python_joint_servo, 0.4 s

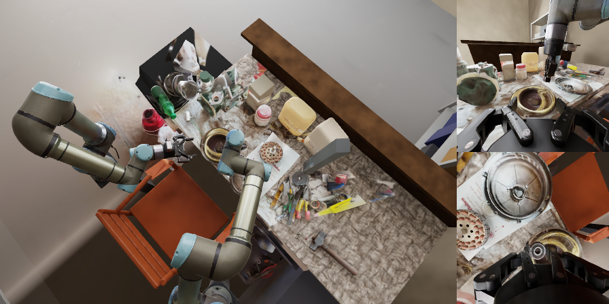R joints 119 -52 73 -115 -87 -28, 583 16 102, 4 8 -100, -84 54 1, 40. L joints 24 -87 130 -19 56 -14, 449 164 132, 82 -46 -34, -49 -87 0, 87. Camera 319 -220 1381, 19 19 -96, 72 -70 0
right.servo_j([2.077, -0.914, 1.269, -2.016, -1.526, -0.486])
right.gripper.move(0.040)
left.servo_j([0.415, -1.510, 2.277, -0.338, 0.971, -0.238])
left.gripper.move(0.087)

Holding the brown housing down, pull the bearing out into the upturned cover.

right.servo_j([1.914, -1.091, 1.672, -2.336, -1.452, -0.599])
right.gripper.move(0.000)
left.gripper.move(0.088)
